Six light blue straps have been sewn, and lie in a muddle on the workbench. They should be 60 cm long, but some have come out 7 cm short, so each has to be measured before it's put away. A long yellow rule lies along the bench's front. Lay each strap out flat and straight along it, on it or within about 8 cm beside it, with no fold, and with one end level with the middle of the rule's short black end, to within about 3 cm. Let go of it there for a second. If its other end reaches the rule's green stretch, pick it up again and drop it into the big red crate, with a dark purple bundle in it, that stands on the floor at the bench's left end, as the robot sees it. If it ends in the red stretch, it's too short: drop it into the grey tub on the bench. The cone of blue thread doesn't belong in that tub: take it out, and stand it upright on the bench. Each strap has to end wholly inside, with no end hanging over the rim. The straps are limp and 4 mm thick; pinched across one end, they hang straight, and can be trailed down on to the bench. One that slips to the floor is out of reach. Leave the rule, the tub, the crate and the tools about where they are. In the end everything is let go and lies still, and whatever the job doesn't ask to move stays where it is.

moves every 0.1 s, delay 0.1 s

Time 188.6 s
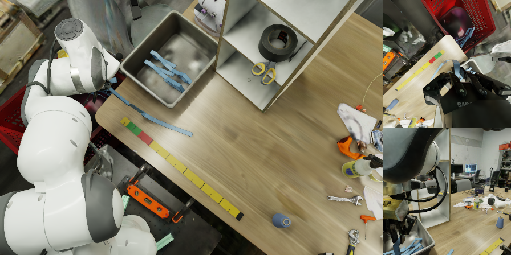C577 R426741354500600502494498600019e447633240

R467427533498535500490
R477421525498534500490
R487416516498534500490
R493413510498534500490
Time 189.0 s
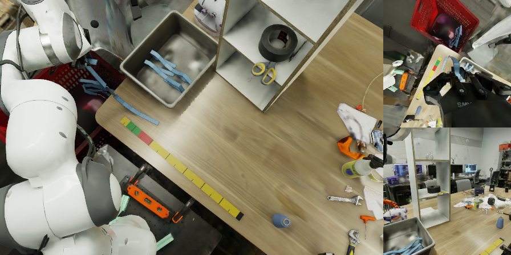C577 R419722360500600502525498597019e446634243

R497414506498533500490
R499415503498532500490
R499429501498526500490
R499444500498520500490
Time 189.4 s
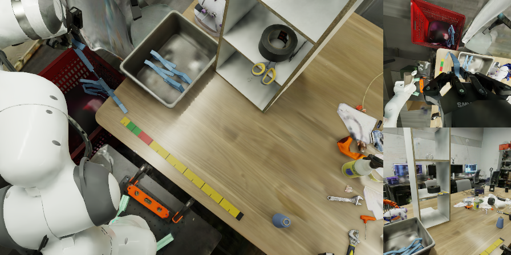C577 R418696361500600502556499583019e446634243

R499463501498514500490
R500476502498509500490
R500487503498505500490
R500492502498503500490
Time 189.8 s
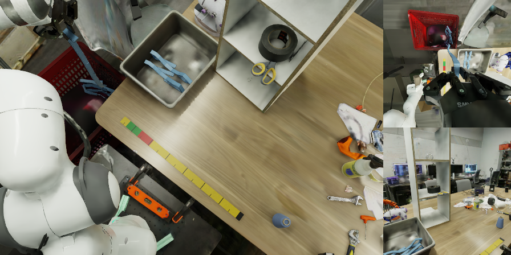C577 R418690362499600502564499577019e446634244

R499494501
R499493500
R499493499
R499492499
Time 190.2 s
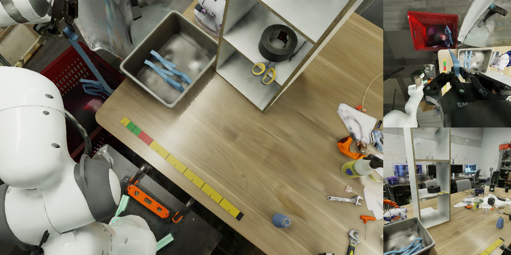C577 R418690362499600501565500576019e446634245

R499493499
R500495500
hold
hold
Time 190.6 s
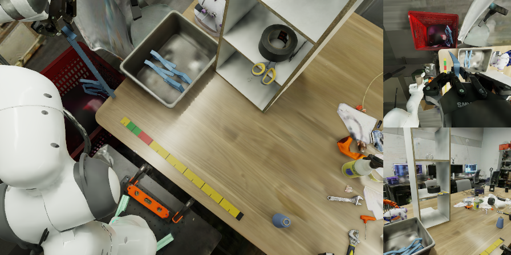C577 R418688362500600500565500576019e445635246

hold
hold
hold
hold
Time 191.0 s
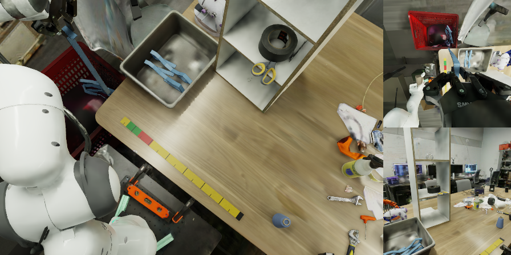C577 R418688362500600500565500576019e445635246

hold
hold
hold
hold
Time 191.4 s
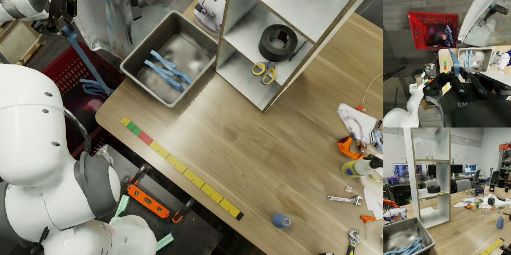C577 R418688362500600500565500576019e445635246

hold
hold
hold
hold
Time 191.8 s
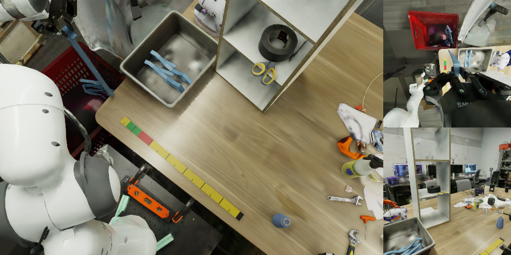C577 R418688362500600500565500576019e445635246

R511502490500499499490
R523504481
R540519467498499498490
R553534456498499498490
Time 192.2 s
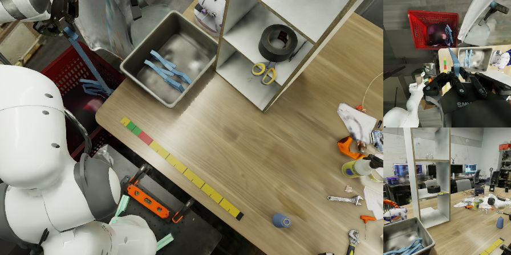C577 R422689360501600498565501576019e446634243

R561551448498499498490
R563563443499499498490
R562571440
R561575439500499498490
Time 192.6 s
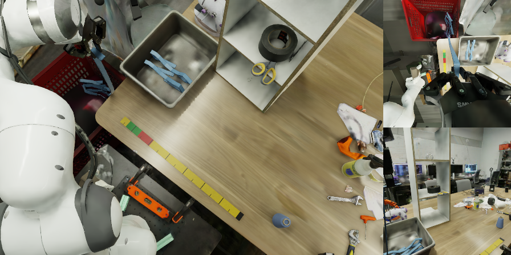C577 R441704347504600494565502576019e448631232

R559575439
R558575440501499498490
R558571442501499497490
R558568443501499497490
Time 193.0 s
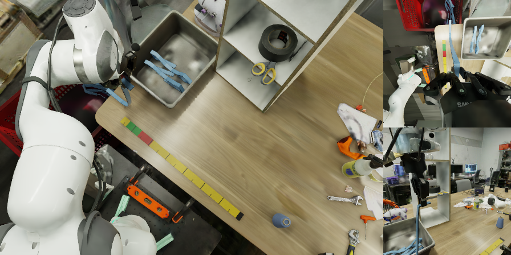C577 R461728330507599491566503575019e449629221

R557564445501498497490
R557563446501498497490
R556562447501498497490
R556562448501498497490
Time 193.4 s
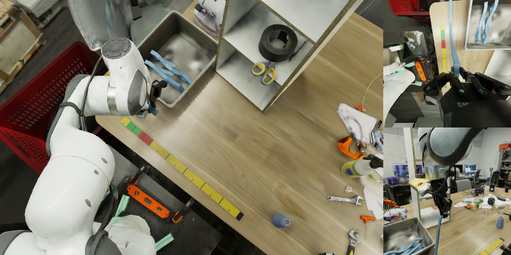C577 R476745318509599489566502575019e450629218

R555561448501498498490
R555562448501498498490
R554563449
R554564450
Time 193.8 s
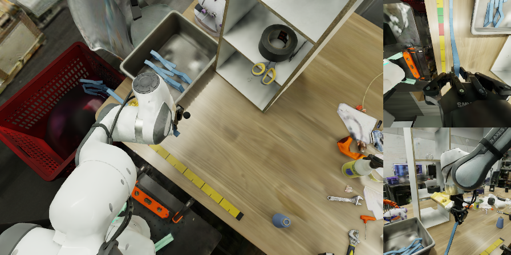C577 R493762303512599488566501575019e453629219

R553565450503499502490
R553565450504499504490
R554565450504499505490
R554564450504498505490
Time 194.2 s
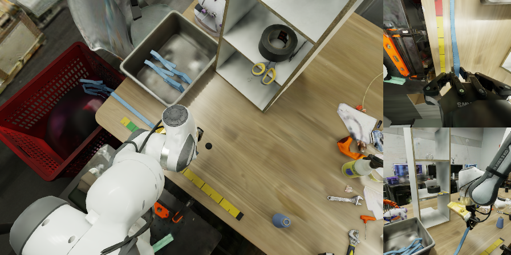C577 R512782286509599492566501575019e463631229

R555565450504498505490
R554566450505499505490
R554566451505499505490
R555566453504499504490
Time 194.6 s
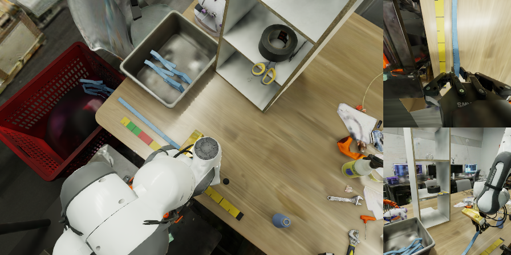C577 R528800270504600496565501576019e479638238

R550559460504499503490
R545552467503500503490
R539544473503500502490
R536538477503500502490
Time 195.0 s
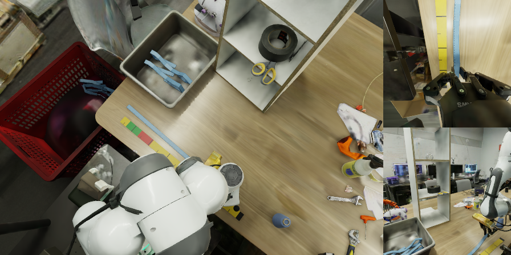C577 R540813259501600497565502576019e495647240

R535534479503500501490
R535532478503500501490
R533527478503500500490
R530524479503500500490
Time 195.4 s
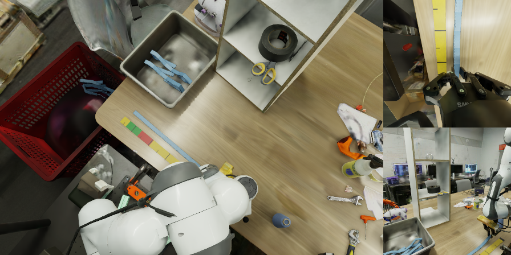C577 R550821251499600498565502576019e506655236

R526519482
R524515484
R518511488
R513508492
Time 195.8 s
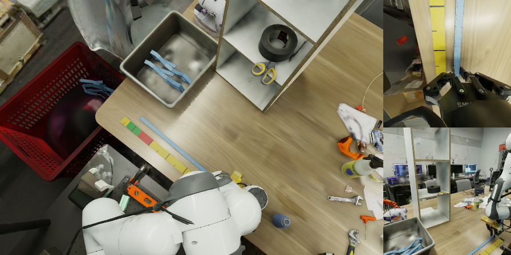C577 R558826245500600499565501576019e512660233

R506505496
R501503499
R498502500
R497501500
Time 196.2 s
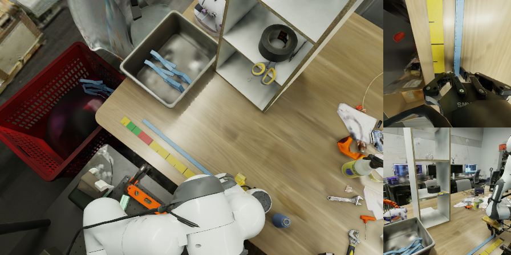C577 R561827244500600499565500576019e514662231

R497501499
R497501499
R497501499
R498500500
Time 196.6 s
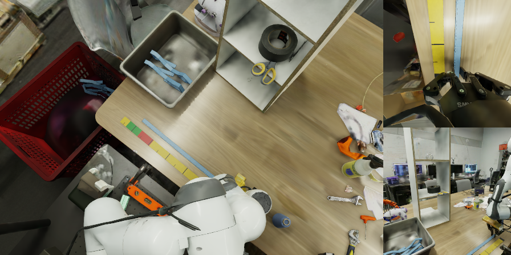C577 R560827244500600500565500576019e514662230

hold
hold
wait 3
R499499500500500500517
R499500500500500500517
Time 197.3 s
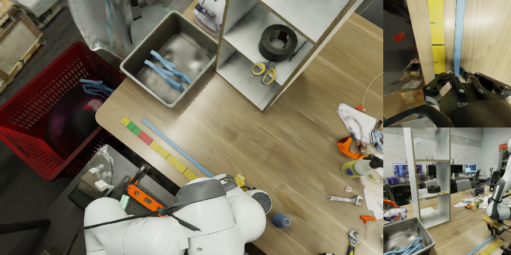C577 R560827244499600500565500576019e514662230

R494487504500500500517
R490475508500500500509
R474471520
R459470531
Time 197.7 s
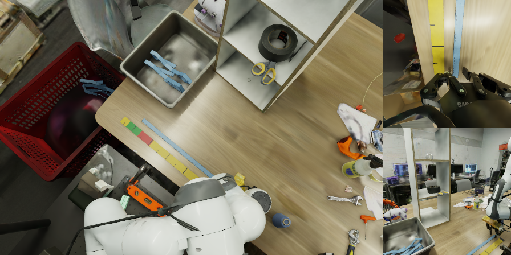C577 R559825246499600501564500577036e512660231

R442475544
R431480552
R429483555500504498500
R430485553500504497500
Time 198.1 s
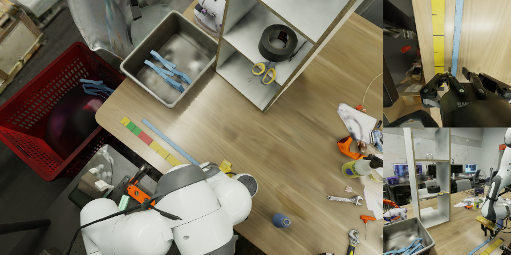C577 R541821262496600500562502578036e504655240

R433485550500504496500
R436485548500504496500
R444487543500504496500
R452490539501504496500
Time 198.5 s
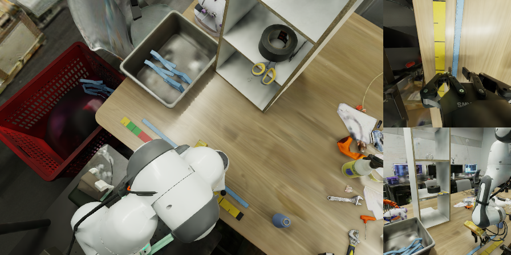C577 R518819279496600499562503579036e493652253

R468500527501505496500
R481510517501505496500
R493516507501505497500
R500521502501504497500
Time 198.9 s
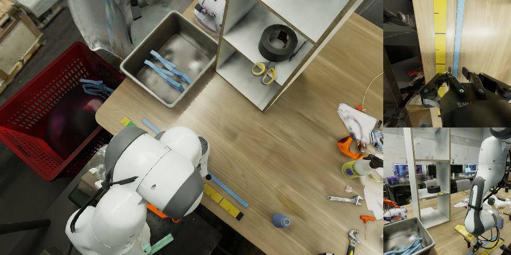C577 R507820288497600499562503578036e486653260

R505521501501504497500
R507520503501504497500
R508517504501504497500
R508514504501504497500
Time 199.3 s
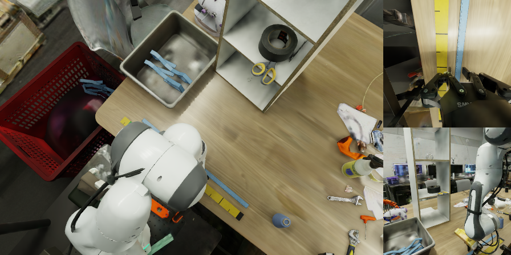C577 R507825287497600498562503578036e488656263

R508509504502504497500
R507506504502504497500
R507503503502504497500
R507502503502504497500
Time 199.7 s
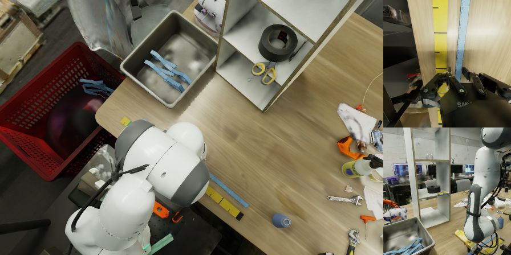C577 R507827287497600498562503578036e489659265

R507502503502504497500
R506502503502504497500
R505502502501503498500
R502502502
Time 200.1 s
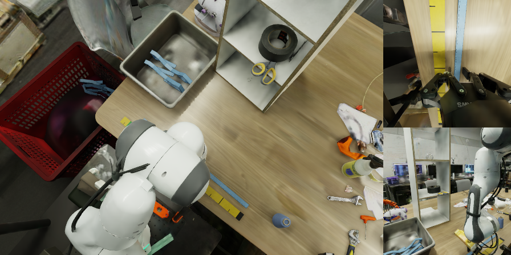C577 R509827287499600500564501576036e490659265

R501501502
hold
hold
hold
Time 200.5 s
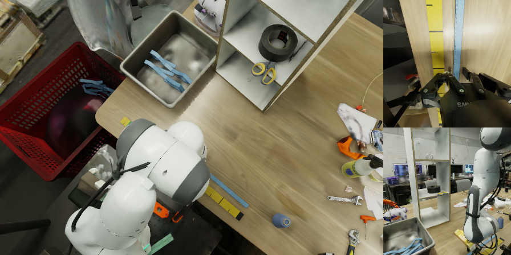C577 R509828288499600500565500576036e490660266

hold
R500499499500500500465
R501499499500500500465
R501499499500500500468
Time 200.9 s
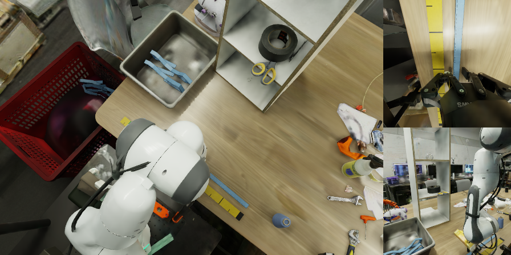C577 R509828288500600500565500576021e489660266

R500499499500500500477
R500500498500500500481
R500500498500500500481
R500481498500498500481
R500461498500497500490
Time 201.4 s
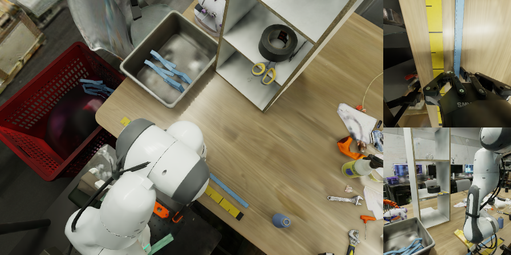C577 R509828288500600500565500576019e488658265

R498433499499495500490
R496409498499493500490
R485395502499491501490
R472389506500491501490
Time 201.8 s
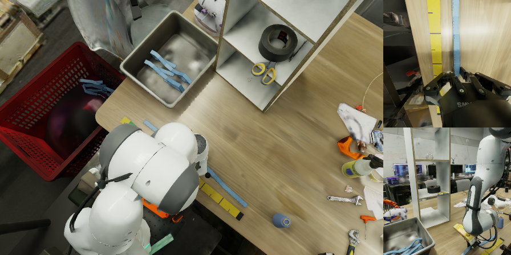C577 R511811290501600500563499578019e479647255

R455396512500490502490
R443404515500491501490
R435417520500492501490
R432427523499492500490
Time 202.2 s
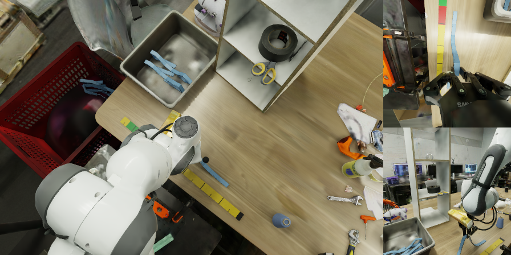C577 R498784299499600501555500583019e461632234

R431435527499492500490
R432440529499492499490
R433445534499493499490
R434448538499493499490
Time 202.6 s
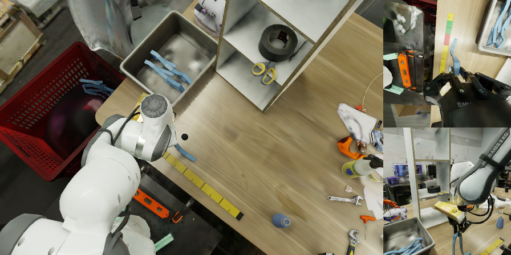C577 R474765311500600501547499588019e451629219

R432454543498494500490
R431460546498494500490
R430468550498494500490
R429475554497494500490
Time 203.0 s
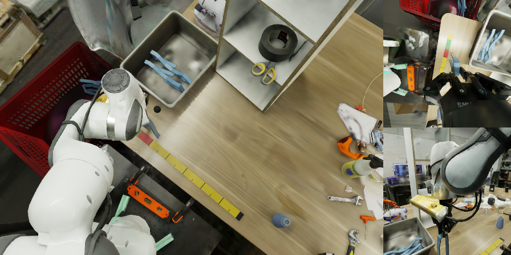C577 R455754323500600503541497591019e448629219

R429486557497494500490
R428493561496494501490
R429501564496494500490
R431506566496494500490
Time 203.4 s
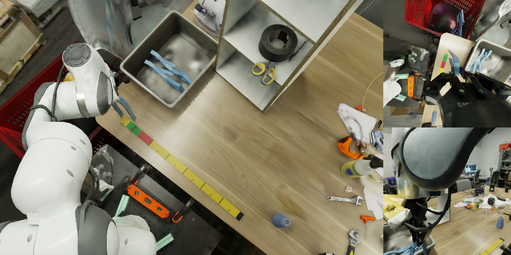C577 R432749339499600504535497594019e447631230

R433509568496494499490
R434511569496493498490
R434511570496493497490
R433510571497493497490
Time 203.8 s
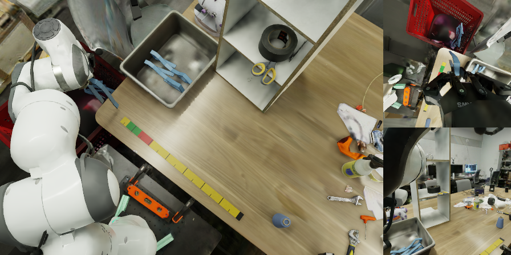C577 R410751356498600502528499596019e444637249

R433510572497494497490
R433510573498494497490
R435510572498494497490
R437510571498494497490
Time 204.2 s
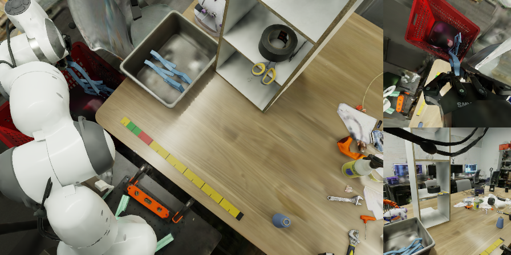C577 R386753375497600501520500598019e436651269

R451509560499496497490
R465508551499498497490
R481506538500499497490
R492503529500500497490
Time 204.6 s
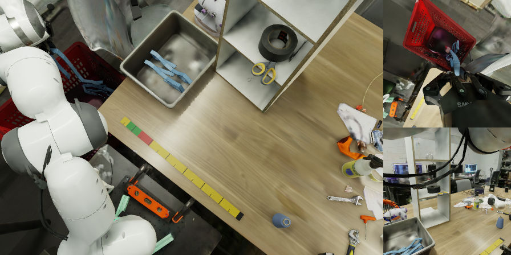C577 R373755386497600500517501599019e430664280

R500500521500500496490
R505498514500500496490
R507498510500500496490
R508498508500499496490
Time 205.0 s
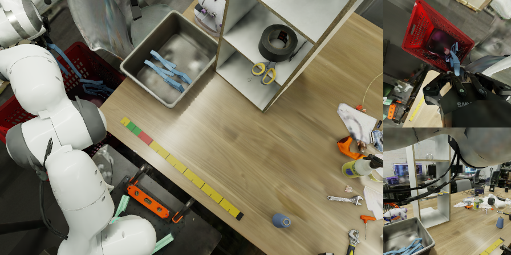C577 R371756390496600499517501599019e428670283

R508499506500499496490
R508499505501499496490
R506500504501499496490
R504500503
